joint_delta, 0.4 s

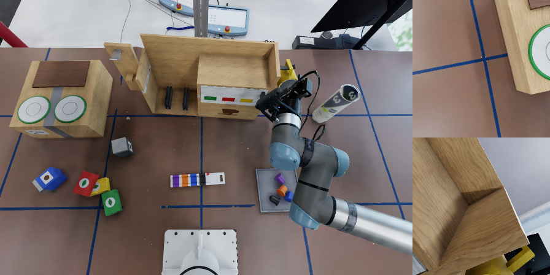R joints 27 -73 107 -81 30 26, 592 -315 257, 92 -31 -23, 4 -51 86, 82. L joints -91 -84 -100 -93 -135 6, 470 814 256, 8 2 -100, -19 -98 -3, 88. Camera 196 -10 811, 34 -2 -94, -2 -100 2

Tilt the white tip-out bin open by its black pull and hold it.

R434463617316474630496
